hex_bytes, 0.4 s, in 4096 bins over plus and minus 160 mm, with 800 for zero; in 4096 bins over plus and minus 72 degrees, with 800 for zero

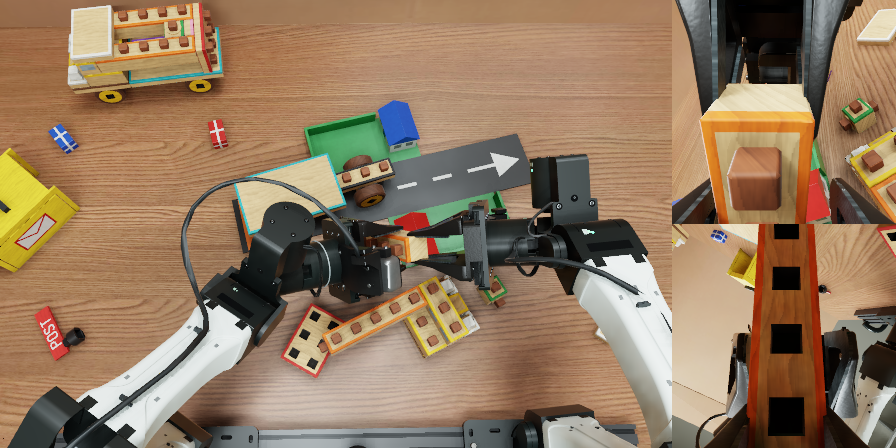R 108 685 216, -94 35 6, 12 47 -88, 31. L 81 716 223, 90 33 29, 11 47 -88, 52. Camera 899, 0 94 34, 100 0 0

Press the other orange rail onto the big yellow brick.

80680E801800800800FFF7D37DD7E980E80180A723
